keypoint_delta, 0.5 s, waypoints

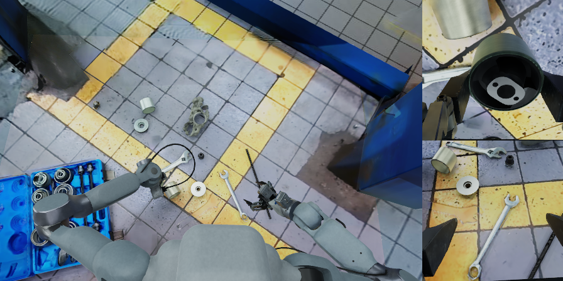R 182 1334 237, -57 70 42, 60 0 80, 91. L -239 1461 305, -6 99 13, -92 -1 -39, 61. Camera 1577, 1 94 33, 100 -1 0

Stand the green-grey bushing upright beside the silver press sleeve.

R500500500497500496502500504 L447529480539500516462499486
